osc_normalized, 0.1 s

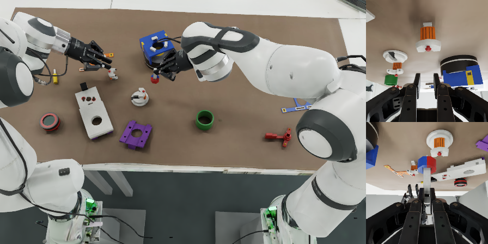R 454 105 171, 8 77 -63, -100 9 -2, 12. L 525 313 106, 1 -77 -64, 100 0 2, 24. Camera -181 9 1031, 44 0 -90, 3 -100 2

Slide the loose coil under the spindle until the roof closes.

[-0.023, 0.069, 0.012, -0.015, 0.004, 0.052, 1.00, 0.009, 0.031, -0.027, 0.022, -0.001, 0.021, 0.46]
